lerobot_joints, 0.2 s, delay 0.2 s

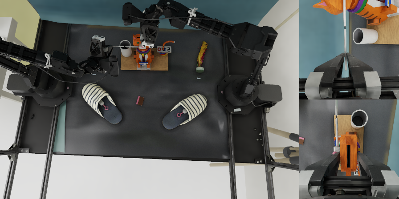R joints -24 18 -16 9 70 -28, 182 18 205, -1 35 -94, 100 3 0, 32. L joints -4 -15 48 72 55 -36, 143 155 183, 75 -39 -53, -58 -1 -82, 3. Camera -269 -23 943, 23 0 -97, 4 -100 1
{"right_j1.pos": -23.9, "right_j2.pos": 18.3, "right_j3.pos": -16.5, "right_j4.pos": 9.4, "right_j5.pos": 69.8, "right_j6.pos": -27.8, "right_grip.pos": 49, "left_j1.pos": -3.7, "left_j2.pos": -15.4, "left_j3.pos": 48.1, "left_j4.pos": 72.2, "left_j5.pos": 55.2, "left_j6.pos": -36.2, "left_grip.pos": 5}

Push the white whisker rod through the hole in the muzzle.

{"right_j1.pos": -23.9, "right_j2.pos": 18.3, "right_j3.pos": -16.5, "right_j4.pos": 9.4, "right_j5.pos": 69.8, "right_j6.pos": -27.8, "right_grip.pos": 29, "left_j1.pos": -3.3, "left_j2.pos": -12.6, "left_j3.pos": 45.5, "left_j4.pos": 72.4, "left_j5.pos": 54.9, "left_j6.pos": -36.4, "left_grip.pos": 0}
